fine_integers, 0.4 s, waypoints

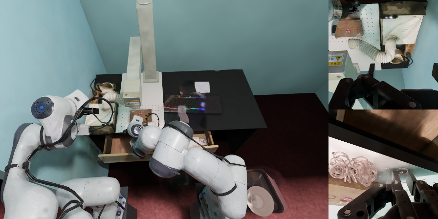R 472 209 15, 49 25 -83, -44 90 1, 17. L 354 360 425, 52 3 -85, 1 100 4, 88. Camera -139 -8 1150, 56 -2 -83, -4 -100 0
47175,20886,1530,-5834,25018,1838,1725,35430,35968,42479,301,25952,451,8835

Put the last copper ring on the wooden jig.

47546,20524,5000,-5886,25045,1705,0,35430,35968,42481,302,25951,452,8840
